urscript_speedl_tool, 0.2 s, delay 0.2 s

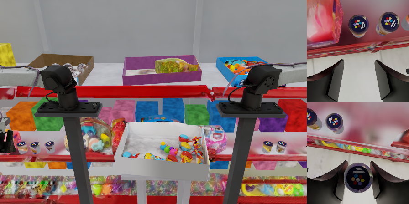R 744 648 867, -8 60 79, 99 -6 15, 45. L -699 678 883, 11 61 79, 99 0 -14, 60. Camera 763, 0 44 90, 100 0 0

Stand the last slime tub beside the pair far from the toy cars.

speedl(in_tool([-0.014, 0.011, 0.036, -0.01, 0.00, 0.01]), a=5) # right
rq_move(156) # right
speedl(in_tool([0.000, 0.000, 0.000, 0.00, 0.00, 0.00]), a=5) # left
rq_move(78) # left
